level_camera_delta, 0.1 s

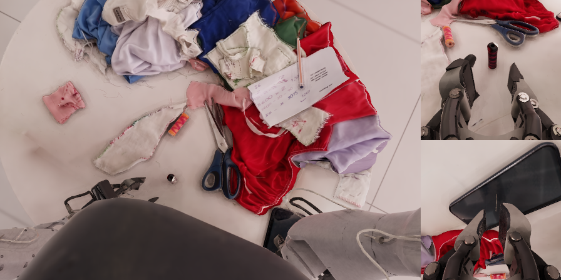R 177 1077 -33, 0 100 1, -77 1 -64, 16. L -138 1056 78, 82 22 53, 54 -1 -84, 37. Camera 1118, 0 98 18, 100 0 0

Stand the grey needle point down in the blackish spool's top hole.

R500506495499501500497 L500500500500500500501
